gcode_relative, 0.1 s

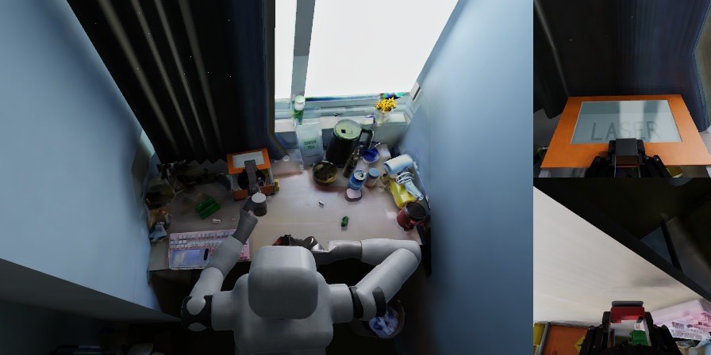R 303 -19 49, 41 44 -80, -70 71 3, 41. L 659 95 112, 93 12 -35, 13 -99 0, 24. Camera -105 27 1335, 50 -1 -87, -5 -100 -2

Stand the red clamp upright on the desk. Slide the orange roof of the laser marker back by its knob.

T1 G91 G1 X-2.6 Y1.0 Z-6.2 A-0.3 B0.0 C0.1 S34.2
T2 G91 G1 X0.0 Y0.0 Z0.0 A0.1 B0.0 C-0.1 S17.9
